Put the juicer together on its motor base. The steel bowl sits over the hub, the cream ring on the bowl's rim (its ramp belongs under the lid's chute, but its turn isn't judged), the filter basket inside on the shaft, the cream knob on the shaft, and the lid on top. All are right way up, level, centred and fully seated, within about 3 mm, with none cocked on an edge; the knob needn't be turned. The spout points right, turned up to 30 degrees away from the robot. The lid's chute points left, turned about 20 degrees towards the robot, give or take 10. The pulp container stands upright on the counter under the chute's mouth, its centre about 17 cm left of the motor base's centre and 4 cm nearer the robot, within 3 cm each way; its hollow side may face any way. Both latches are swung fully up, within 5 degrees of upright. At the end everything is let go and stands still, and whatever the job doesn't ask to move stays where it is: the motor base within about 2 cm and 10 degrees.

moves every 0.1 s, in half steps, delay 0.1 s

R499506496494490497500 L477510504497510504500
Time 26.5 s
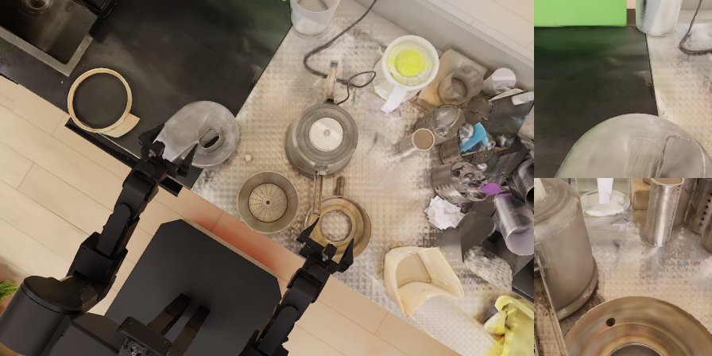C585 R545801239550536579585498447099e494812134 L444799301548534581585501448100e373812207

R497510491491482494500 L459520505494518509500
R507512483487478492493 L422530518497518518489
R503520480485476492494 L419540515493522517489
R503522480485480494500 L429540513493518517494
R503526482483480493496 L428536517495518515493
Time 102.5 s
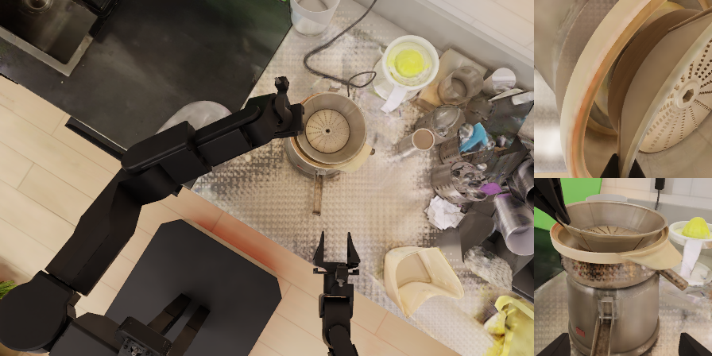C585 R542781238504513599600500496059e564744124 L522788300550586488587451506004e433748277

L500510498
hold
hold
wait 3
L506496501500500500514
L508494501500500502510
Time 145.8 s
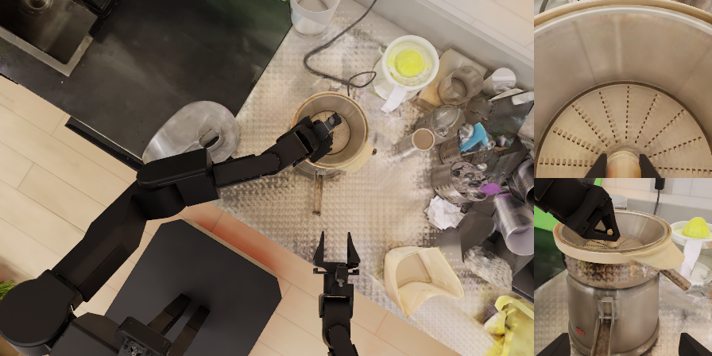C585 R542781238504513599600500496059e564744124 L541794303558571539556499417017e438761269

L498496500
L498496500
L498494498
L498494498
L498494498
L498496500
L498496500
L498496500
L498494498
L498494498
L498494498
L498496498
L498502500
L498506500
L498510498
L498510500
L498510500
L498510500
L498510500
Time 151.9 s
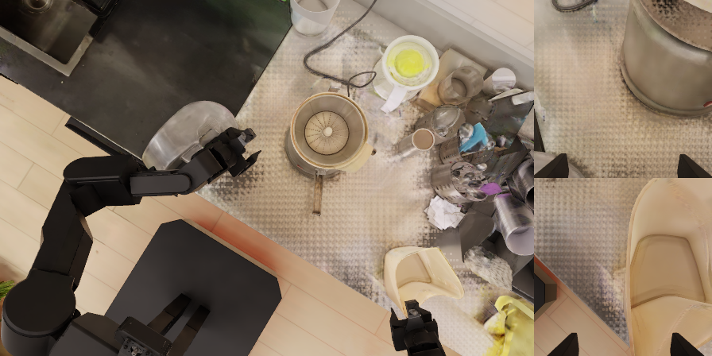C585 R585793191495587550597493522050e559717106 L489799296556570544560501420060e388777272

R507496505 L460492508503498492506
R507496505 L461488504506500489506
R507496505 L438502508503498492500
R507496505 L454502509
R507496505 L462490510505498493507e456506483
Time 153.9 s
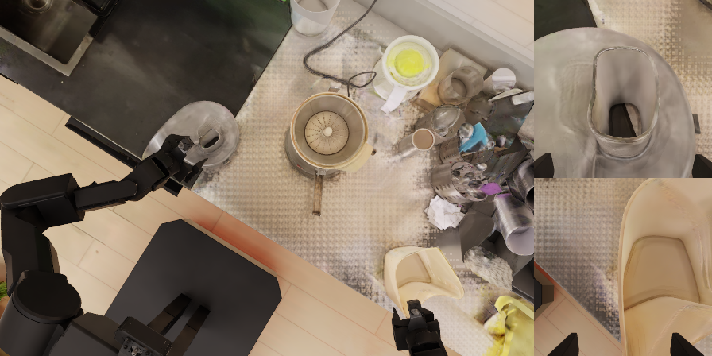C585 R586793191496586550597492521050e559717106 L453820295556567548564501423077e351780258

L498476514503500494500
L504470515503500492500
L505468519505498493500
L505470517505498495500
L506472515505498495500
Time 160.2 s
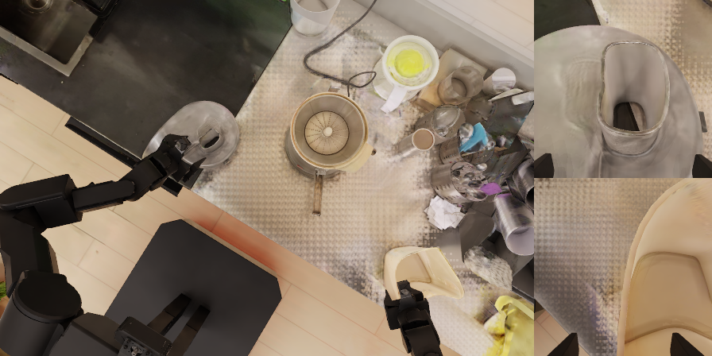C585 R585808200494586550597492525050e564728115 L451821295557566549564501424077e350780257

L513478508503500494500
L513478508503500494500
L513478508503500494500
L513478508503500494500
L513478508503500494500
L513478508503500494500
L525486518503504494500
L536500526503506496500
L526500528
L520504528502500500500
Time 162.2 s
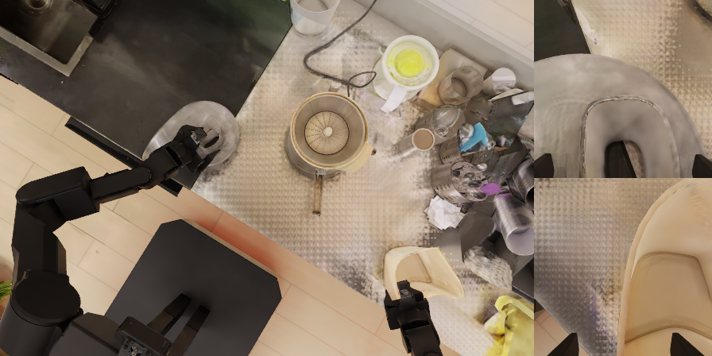C585 R585808200494586550597492525050e564728115 L461826302560565546561499421077e359782260

L507492509
L505490507
L505490507
L505492507
L505492507
L505492507
L505492507
L505492507
L505492505
L504496503
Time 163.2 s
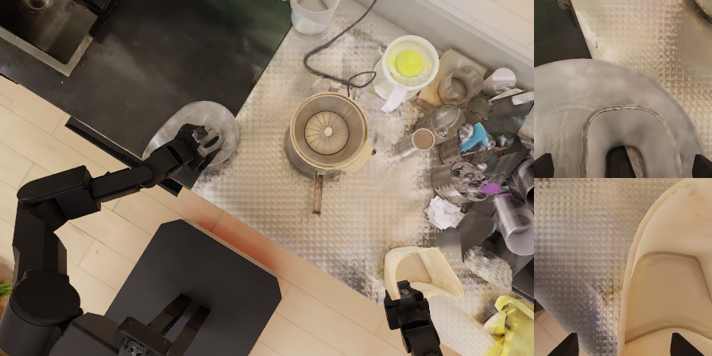C585 R585808200494586550597492525050e564728115 L462826303560565547561500421077e360782260

hold
hold
hold
R500500500500498500484 L501504496500502500487
R500500500500498500484 L497510491500502500487
R502500502500500498460 L497510493500500500460
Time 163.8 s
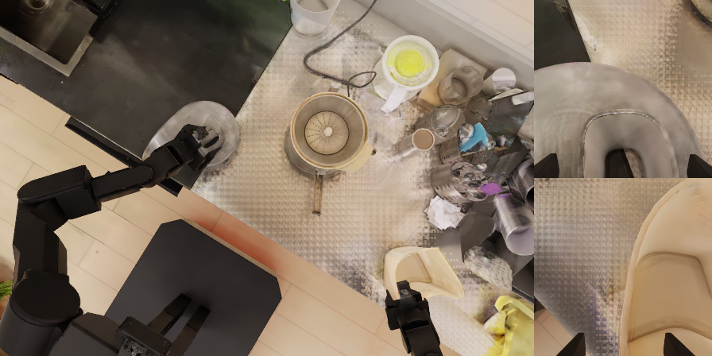C585 R585808200494586550596492525038e564728115 L462826303561564546561500421067e360782261

R500498502500500500467 L495508495500500502460
R498498502500498500481 L496506497500500502460
R497498504 L494506497500500502460
R499498504 L494508497500500502460
R499498504 L494508497500500502460
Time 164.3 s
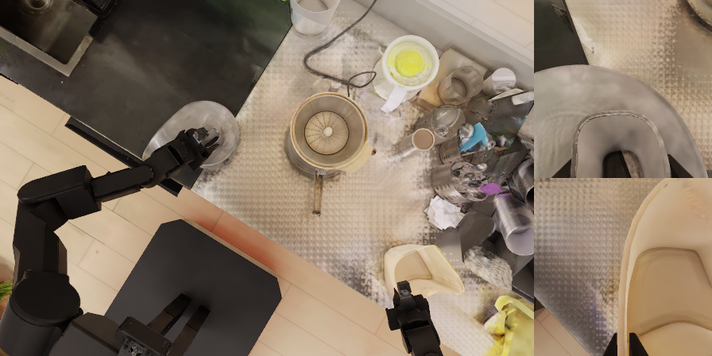C585 R585808200494586550596492526004e564728115 L463825303562564546560500420044e360782261

R499490504 L494498497
R499484504 L494492497
R499476504 L495486495
R498474502 L494482497
R499476504 L496482497
R499478504 L498482502
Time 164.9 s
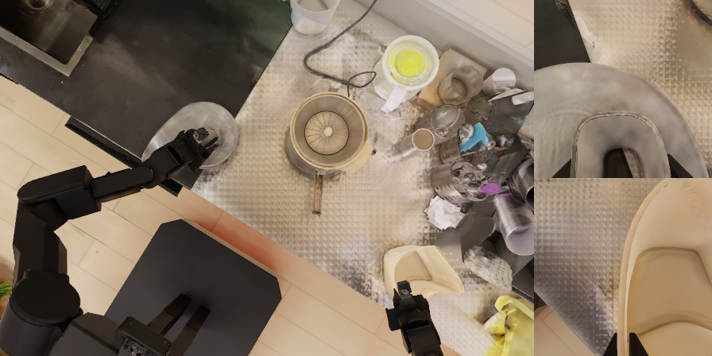C585 R585808199493587549596493526004e564727115 L462825302560566546561500421044e360782261

R499478504 L498482502
R499478504 L497482504
R499478504 L498482502
R501478504 L497482504
R499478504 L499482504
R503482505 L497482504
R503482505 L497482504
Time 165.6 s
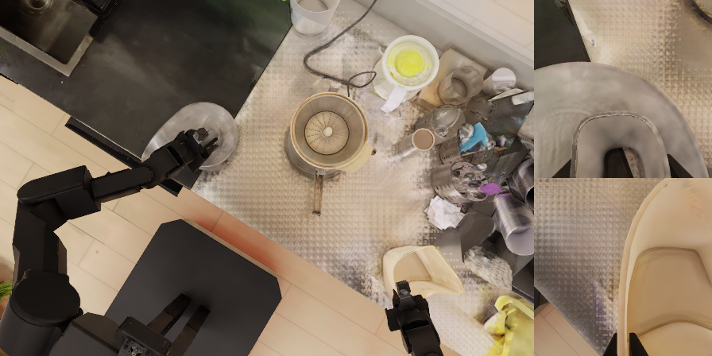C585 R584807199493588548596493526004e564727115 L462825302560566546561500421044e360782261

R504482503 L497482504
R504482503 L497482504
R504482503 L497482504
R503482505 L501486504
R503482505 L503486505
R504482503 L504486503
R503482505 L504486503
R503482505 L504486503
R503482505 L503488505
R503482505 L503488505
R504482503 L503488505
R503482505 L503490505
R503482505 L503488505
R503482505 L501490504
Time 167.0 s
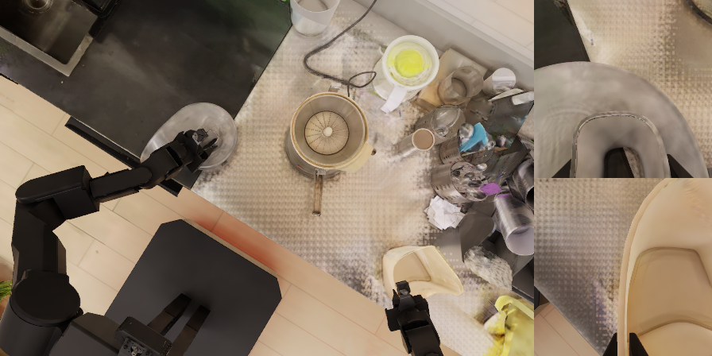C585 R584807199493588548596493526004e564727115 L462825301560566545560500420044e359782261

R503482505 L501490504
R503482505 L501492506
R504486503 L501492506
R502490502 L501492506
R502494502 L501492506
R502494502 L501492506
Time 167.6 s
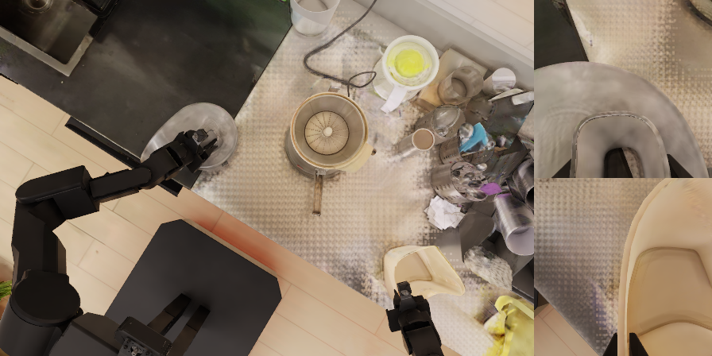C585 R585806199493587549596493526004e563726114 L462825301560566545560500420044e359781261

R502494502 L501492506
R504494503 L501492506
R502494502 L501492506
R504494503 L501494506
R502494502 L501494504
R504494503 L500496502
R502494502 L500496502
R502496502 L500496502
R502494502
R502496502
R495472505 L499476504
R487450508502498500496 L497456506
R477414517504494499496 L494428513503502496490
R472396522505492497496 L491412521503504496490
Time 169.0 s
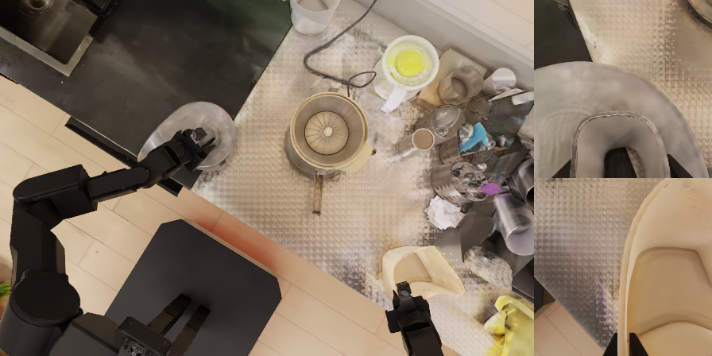C585 R583800199492588548596494526004e563725113 L461820302560567545560500420044e357779262

R458388532507488497496 L477404531503508496490
R449392538504488499496 L468400535503510496490
R433412554504486499496 L457398544504508499490
R424426571507484497496 L456398546504508499490
R417454576506482501496 L463414543504508499490e467456505
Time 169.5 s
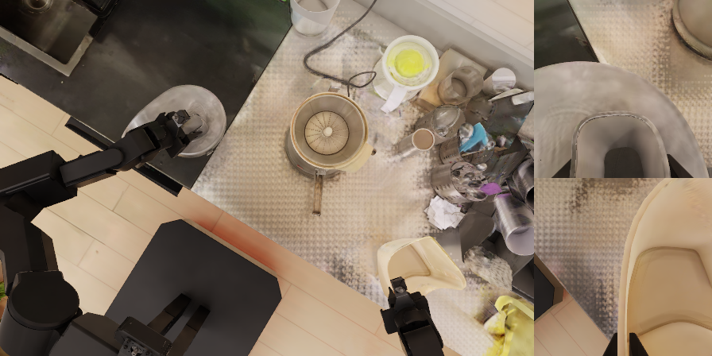C585 R573777206491588547594493532004e562721111 L453798308564566539553498415044e349767266

R419472576506482503496 L468430537504506499490e475466502
R431482564504484501496 L468444533500504498490
R455484543504490501496 L475468528
R452484545504490501496e510532538 L469462540502498502490
R447482552504490501496e512538549 L468456537498502502490
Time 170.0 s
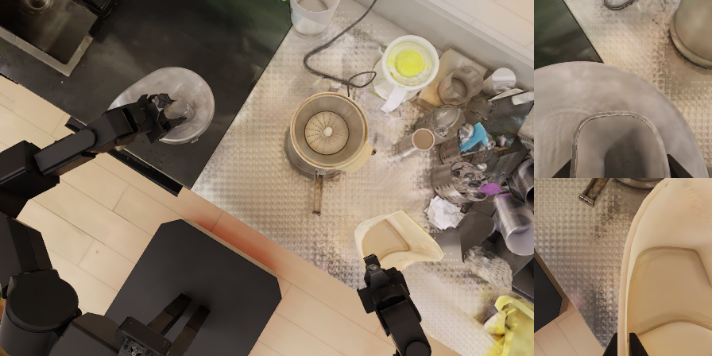C585 R559771218486588546591493541004e565726119 L447783313567565535546500411044e342758267

R429482565506486503496 L460444544500502500490
R443496541502488502496 L466458545
R445490538504488503496 L467460541502496500490
R441488537502490500496 L468460535498502500490
R419486548502484502496 L461446542500502498490
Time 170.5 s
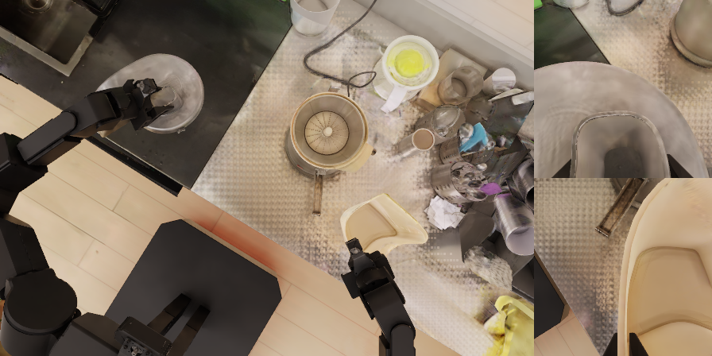C585 R549768228484587546589492545004e567732128 L441773318569566531541500409044e339751267

R434492534502484502496 L464456547
R437494524504486501496 L465462543500496500490
R432496519502488500496 L471468532498502502490
R409494522502482500496 L467456539500500498490
R430496519502484500496e503498543 L470464538
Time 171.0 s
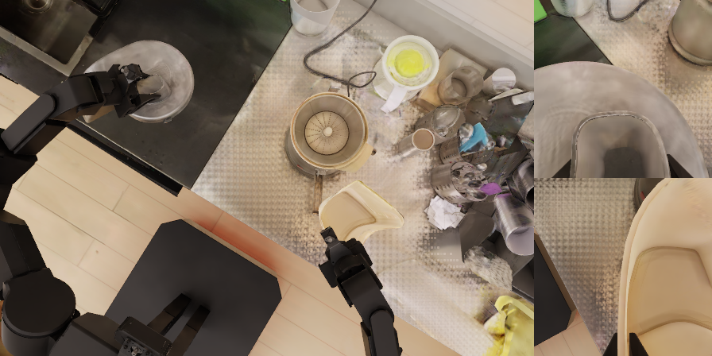C585 R535767233479587545585493552004e568735137 L436763323570565528536500407044e337746268

R436498510502486500496e502492535 L473476532498494500490
R434500506500488498496 L480482523e504500503
R412500504500482498496 L482476525498500498490e504500503
R428498507502484500496 L488478522
R433500512504486501496 L493490519499496496490
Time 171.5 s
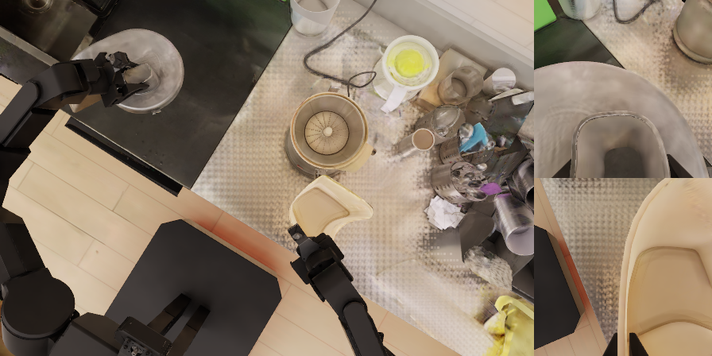C585 R519766235475587542580494560004e569735146 L431757327570566527535501407044e337744268

R433504514502488498496e500498553 L496500512
R408506516502480498496e496498572 L498502510
R432502509502484498496 L498502510
R442508521502486500496 L498502510
R442516535502488498496 L498502510
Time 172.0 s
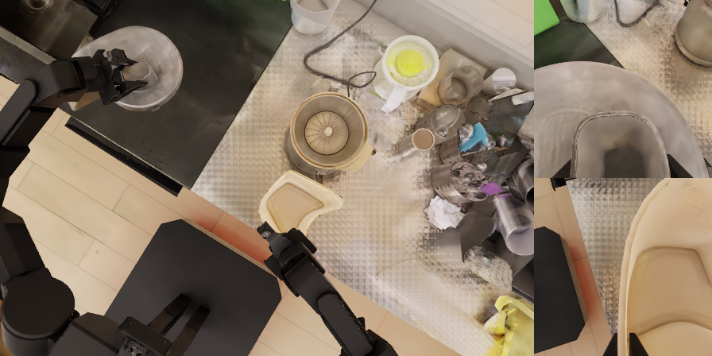C585 R506767237471587540574493567004e568736157 L431756327571565528536501407044e337744268

R424520544502484500496 L498502510
R449514530500488502496e488496563 L499500508
R465518541500492500496e487490557
R471524554501494496496
R451530565500490500496
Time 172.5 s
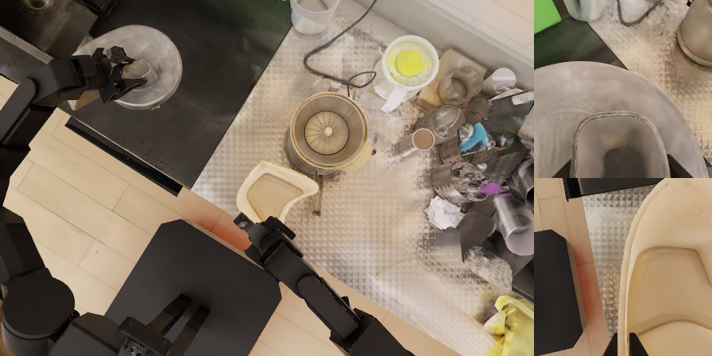C585 R494771243468587538567492573004e566737170 L430757329570565528537500407044e337744268

R460522544498492502496
R470524548500494500496
R467530555500492500496
R451536565498490500496
R464528547
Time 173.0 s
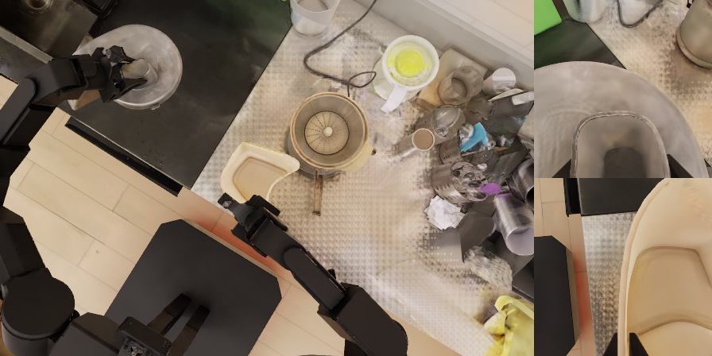C585 R485776254464586536561492579004e560740184 L430756329571565528537500407044e337744268

R476530551500496500496
R478534561500494500496
R468542574498494502496
R476530551
R494532552
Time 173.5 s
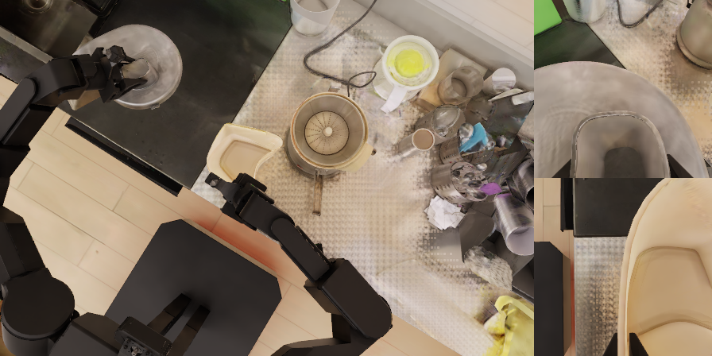C585 R478782266461586533555493583004e553742196 L430756329571565528537500407044e337744268

R500538563498498498496
R497546579
R495530558
R507526556500502498496
R512530565
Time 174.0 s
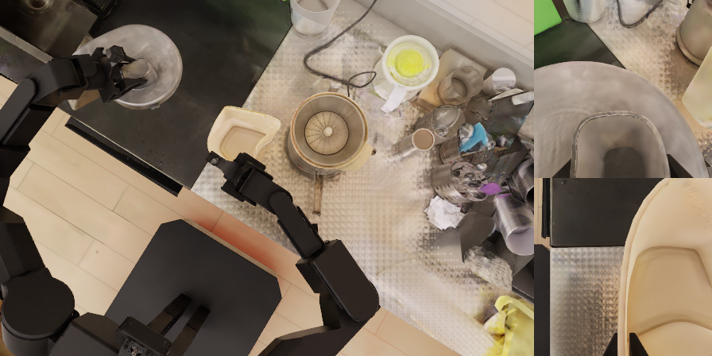C585 R478789278461586532554493584004e547743204 L430756329571565528537500407044e337744268

R513536581498500498496
R507522558
R511520555
R510522550
R506524554
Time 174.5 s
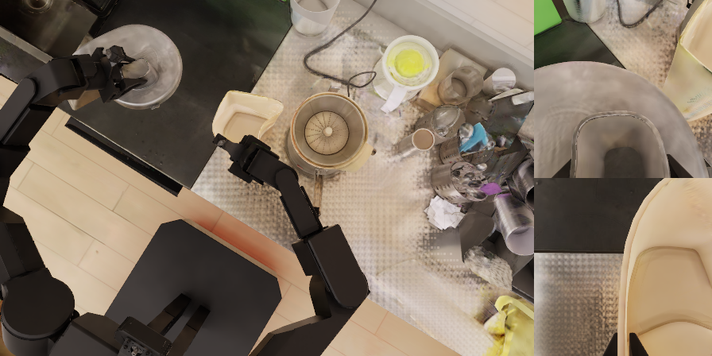C585 R481795290460586531552493585004e541743211 L430756329571565528537500407044e337744268

R503518543
R504514537
R502508527
R497508522
R495506521
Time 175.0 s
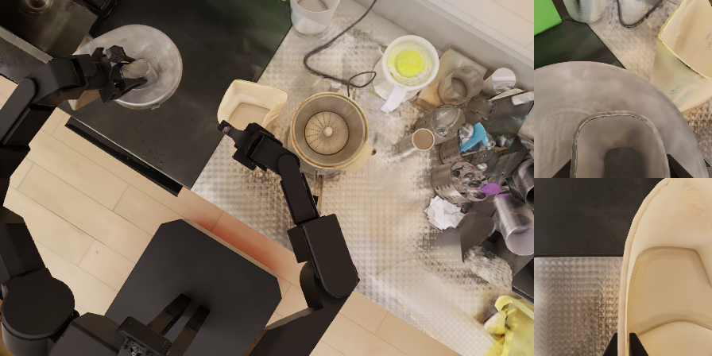C585 R483799297460586532553494584004e536742216 L430756329571565528537500407044e337744268

R492508523500498498496
R494506523
R496506524
R498508522
R495504517
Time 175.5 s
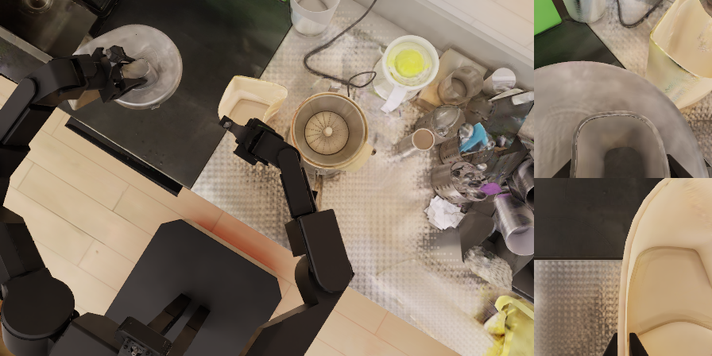C585 R484800300460586531553494585004e533741218 L430756329571565528537500407044e337744268

R494502511
R491500509
R491500509
R489500508
R489498506
R489498506
R489498506
R489498506
R489498506
R489498506
R489498506
R491500507
R495500503
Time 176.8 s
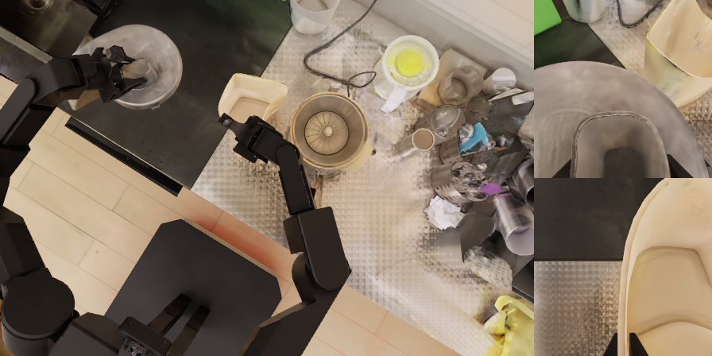C585 R483800302460586531552493585004e532741219 L430756329571565528537500407044e337744268

hold
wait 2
R509510497
R517518497
R523524494
R528530490498504500496
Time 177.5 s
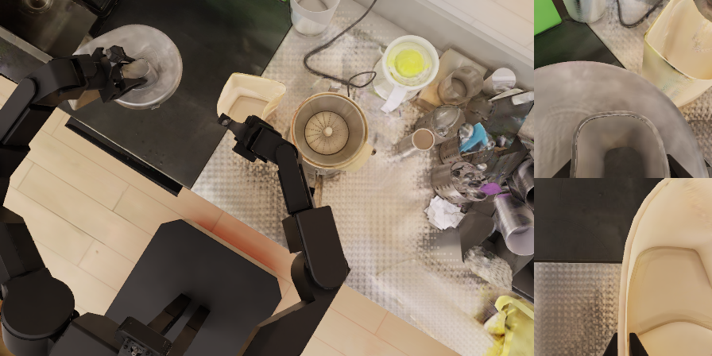C585 R483801302460586532551492586004e531741220 L430756329571565528537500407044e337744268

R529532486
R531532485498506500496
R529532484498506500496
R519526485
R512522486
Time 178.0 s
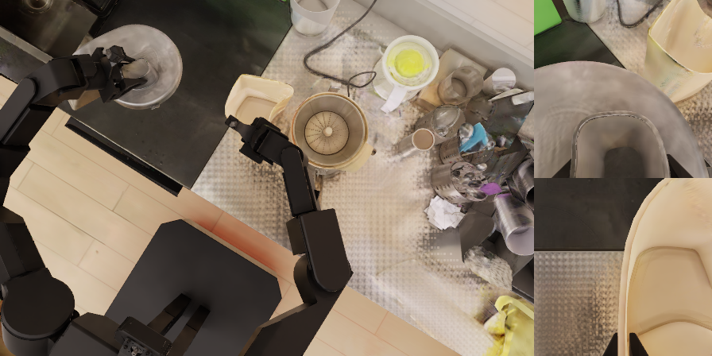C585 R488804302462586533553491584004e533742218 L430756329571565528537500407044e337744268

R510522487
R516524486
R521524485
R520522487496504501496
R516518488
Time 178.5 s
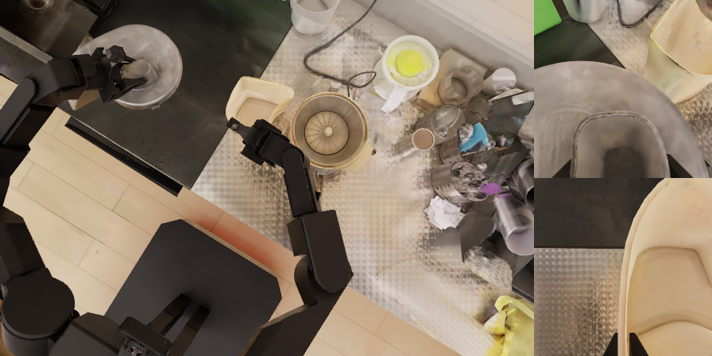C585 R488806301461586534553491585004e533743218 L430756329571565528537500407044e337744268

R512516490
R511516492
R509516491
R511516492
R510516489
R509516491
R509516491
R509516491
R508516491
R508514491
R508514489
R510516489
R508516489
R508514491
R505510493
R503504496
R501506496498502502531
R501508494498502502531
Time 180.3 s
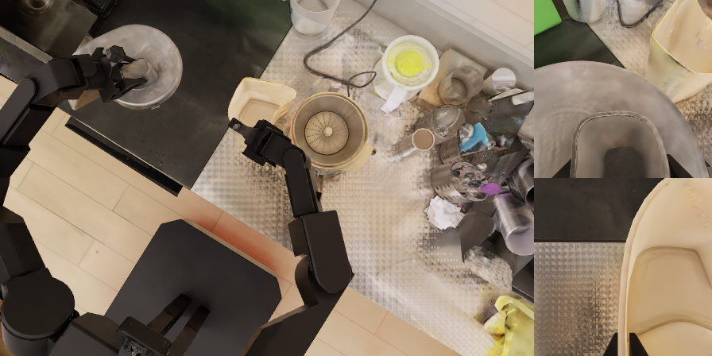C585 R489806301463587533553491584008e533743218 L430756329571565528537500407044e337744268

R501510494498502502524
R499508494497502504506
R499508494
R499508494
R499508494
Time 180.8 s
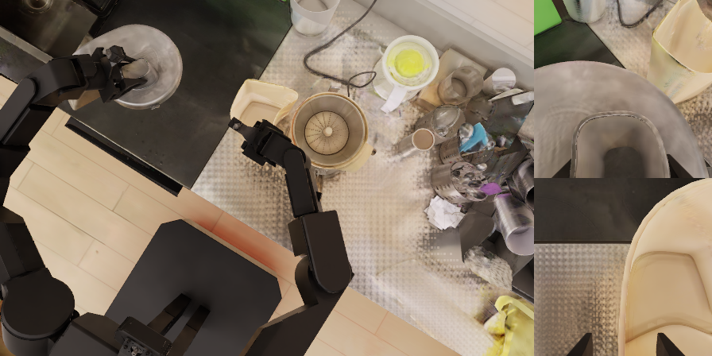C585 R489806301462586533553491584034e534743217 L430756329571565528537500407044e337744268

R504492490
R508476485
R515460484
R521454485
R519450485
R513442482
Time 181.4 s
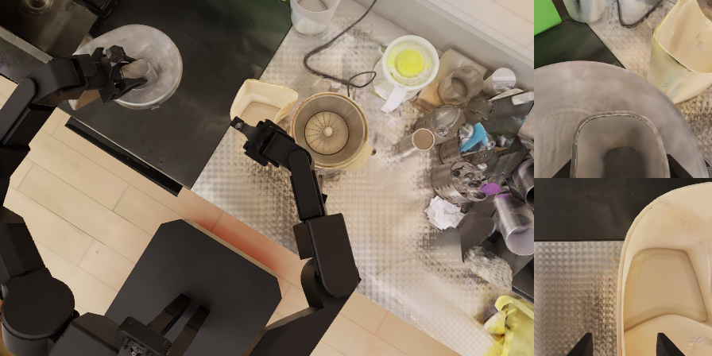C585 R491798299462587532554492584034e538740215 L430756329571565528537500407044e337744268

R519424473504502503500
R526410466507506505500
R533432447515512510507e570514420
R533464434518516513507e572542402
R521496432512510512505
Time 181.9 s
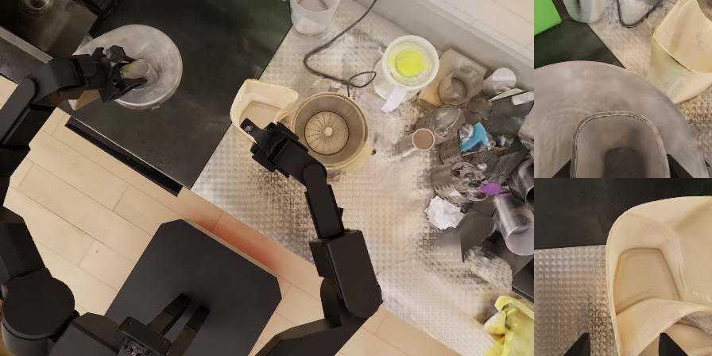C585 R498778295462582543562488578039e548735205 L430756329571565528537500407044e337744268

R516514426511512510506
R520500428516518513506
R519504430513510510500
R525510431511512510506
R523502433516518513505
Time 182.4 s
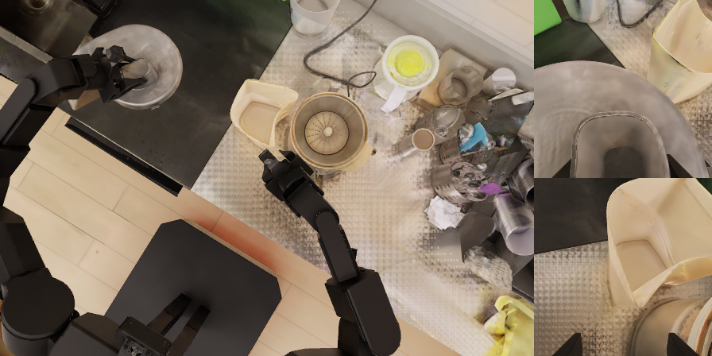C585 R505776282463572558574484566047e559744184 L430756329571565528537500407044e337744268

R521506434511512508500
R525512431509514509505
R527502435516520513505
R522514437509512508500e509534416
R527518435509512508500e506530414
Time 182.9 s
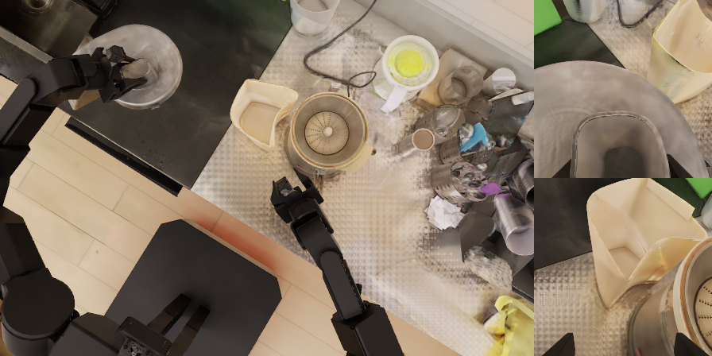C585 R512775270468560574585483551054e564749166 L430756329571565528537500407044e337744268

R530504442518520515500
R528516440509516508500
R530522442507514507505
R529510444518518513505
R531522446507516507500
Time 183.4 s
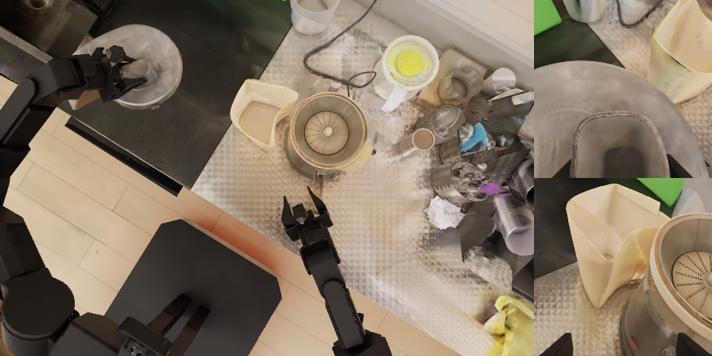C585 R519774261475544586592485535057e564754149 L430756329571565528537500407044e337744268

R533528445505516507500
R535512449518518513500
R529526448505514507500
R534532451503516509500
R533510457516518511500
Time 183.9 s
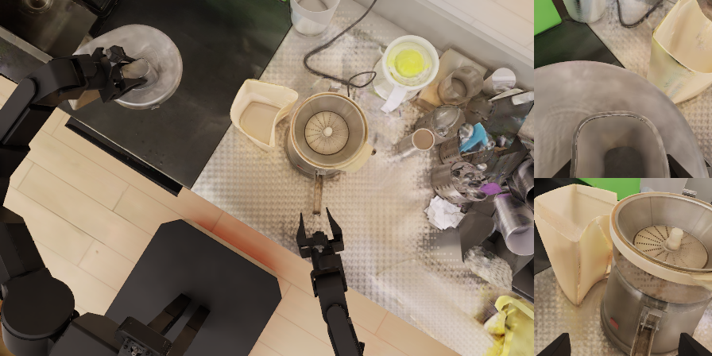C585 R529777251486532594598489518059e563754133 L430756329571565528537500407044e337744268

R530528452505514509500
R523528457501510508500e489502454
R522512467509512509500e488504462
R524522463505514509500
R516522466501508506500
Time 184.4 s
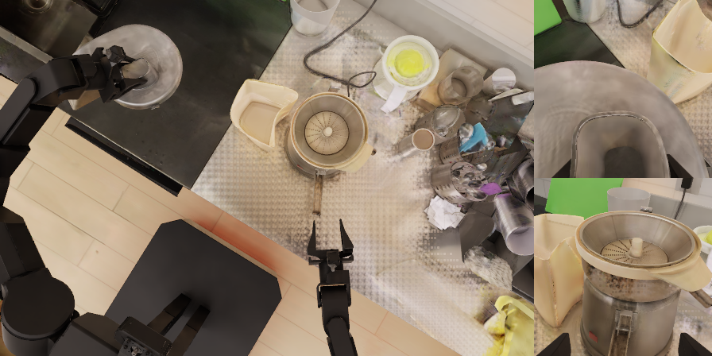C585 R537778244496519598600494505059e561755125 L430756329571565528537500407044e337744268

R510514473501506504500
R510514475499506504500
R508514477499504506500
R510514475499504506500
R512512478499506504500
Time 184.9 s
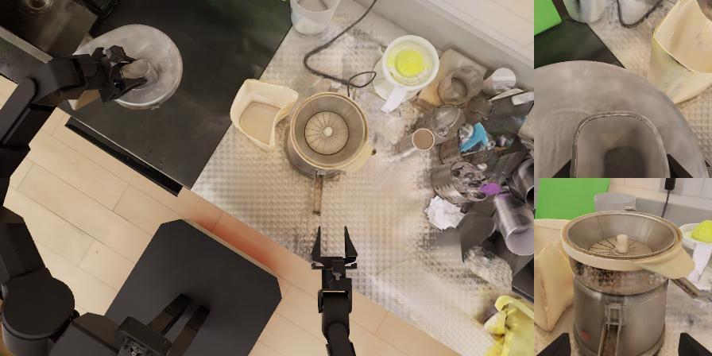C585 R540779241501514599600498499059e560754122 L430756329571565528537500407044e337744268

R512516478499506504500
R507514481
R505516483496502501500
R506512487
R502514486494502501500
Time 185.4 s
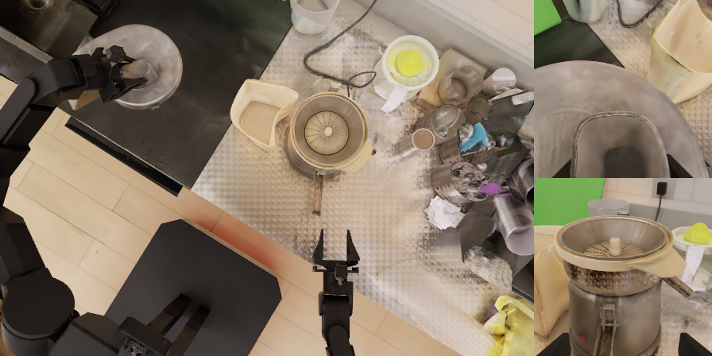C585 R542780239503512599600499497059e560754120 L430756329571565528537500407044e337744268

R502512486
R500510488
R500510488
R500510488
R500510488
R500510488
R500510488
R497506491
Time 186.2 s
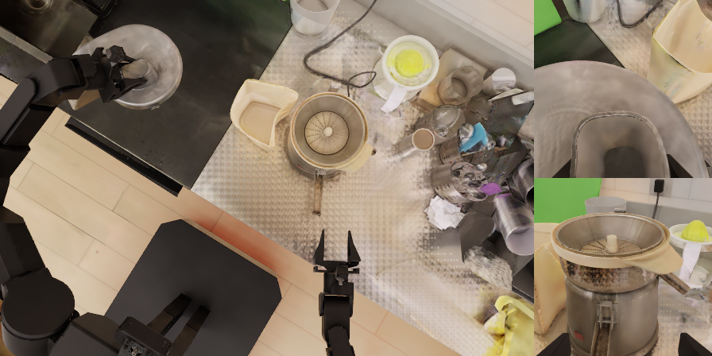C585 R543780239504513599600499496059e560754120 L430756329571565528537500407044e337744268

R497502495
R496500497
hold
hold
hold
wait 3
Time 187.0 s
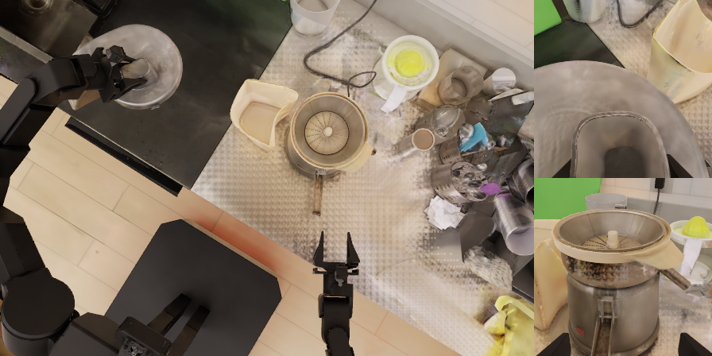C585 R542781238504514599600500496059e560753119 L430756329571565528537500407044e338744269

hold
L521500493500502500490
L543498487500506500490
L569496475500510500490
L578498470500512500490
L572500469502512500490
L569500473502512502490
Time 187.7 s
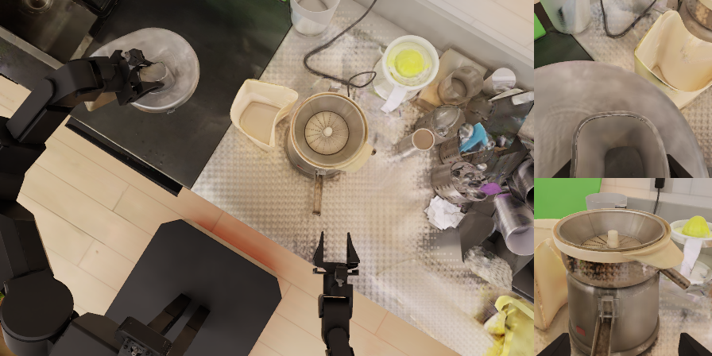C585 R542781238504514599600500496059e560753119 L442755326573564524533499406044e345747273

L571498473502512502490
L577496474502512500490
L577498472500512500490
L575502474500510502490
L573502477500510502490e564516520
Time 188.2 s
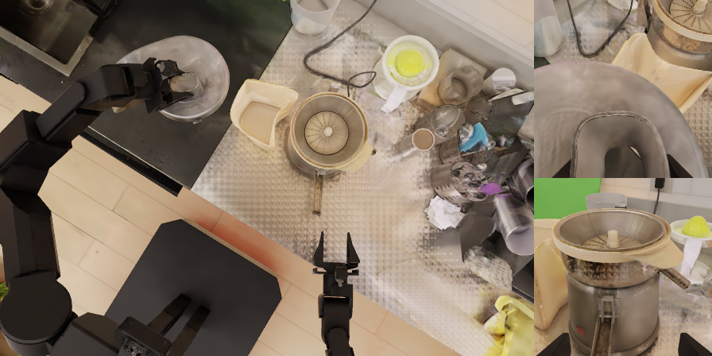C585 R542781238504514599600500496059e560753119 L459754320574564518524499403044e358750279

L575500478500510502490e566514519
L576500478500510500490
L575496478502510500490
L573498477500510502490
L575502476500510502490
